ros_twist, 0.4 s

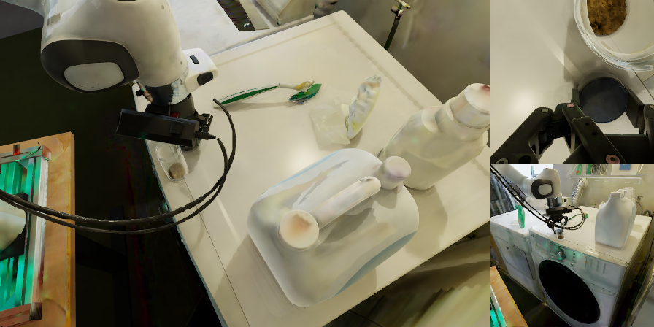R 539 6 15, 0 -1 -100, -88 48 -1, 49. Camera 578 -350 542, 12 44 -89, 96 -27 0

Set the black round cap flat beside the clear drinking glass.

twist: {linear: {x: 0.001, y: 0.000, z: 0.000}, angular: {x: 0.00, y: 0.00, z: 0.00}}
gripper: {position: 0.009}
